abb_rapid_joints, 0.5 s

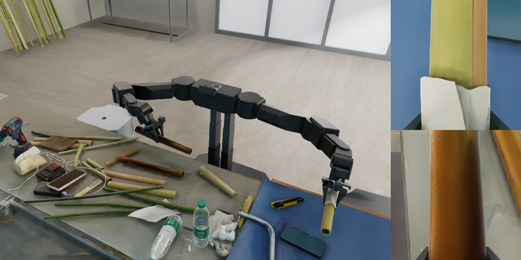R joints -89 52 80 -108 -98 29 66, 490 -118 116, 4 57 -82, 100 -8 0, 36. L joints 90 -81 -73 48 86 -27 -74, 523 710 132, 50 4 -86, 10 -100 1, 40. Torso joints 160. Base. Camera 1523 688 1059, -71 -41 -56, -50 87 0
T_ROB_R: MoveAbsJ [-89.5,51.8,80.4,-108.2,-97.5,28.5,65.6], vmax, fine, tool0;
T_ROB_R: g_MoveTo 36.0;
T_ROB_L: MoveAbsJ [90.1,-80.6,-73.3,48.3,85.6,-27.2,-74.1], vmax, fine, tool0;
T_ROB_L: g_MoveTo 40.1;
Set_torso [160.0];
Set_base [0.0,0.0,0.0];

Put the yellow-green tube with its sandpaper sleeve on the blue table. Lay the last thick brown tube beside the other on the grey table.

T_ROB_R: MoveAbsJ [-82.5,45.0,81.1,-101.3,-89.3,43.7,61.0], vmax, fine, tool0;
T_ROB_R: g_MoveTo 15.8;
T_ROB_L: MoveAbsJ [84.8,-77.7,-75.0,38.9,84.3,-22.5,-64.5], vmax, fine, tool0;
T_ROB_L: g_MoveTo 17.1;
Set_base [-0.1,0.0,0.0];
